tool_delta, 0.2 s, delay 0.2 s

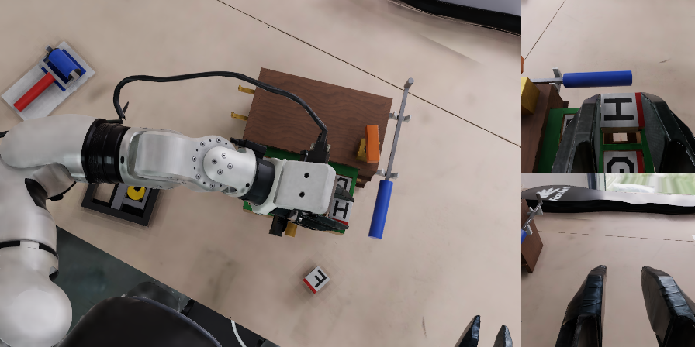R 252 692 -44, 34 20 92, 94 0 -34, 28. L 94 698 92, 86 47 -22, -25 0 -97, 27. Camera 832, 0 98 19, 100 0 0

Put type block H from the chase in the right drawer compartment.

R500500500500500500501 L493501503499499500473
